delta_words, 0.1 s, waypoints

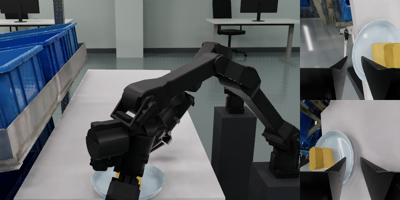R -21 428 887, -61 73 -31, 17 50 85, 28. L -59 426 696, -25 91 33, 14 -31 94, 27. Camera 472, 0 30 95, 100 0 0

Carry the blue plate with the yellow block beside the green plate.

R left 3 down 5 near 2 tipaway 0 close 1 L left 1 down 6 away 1 tipaway 0 open 1
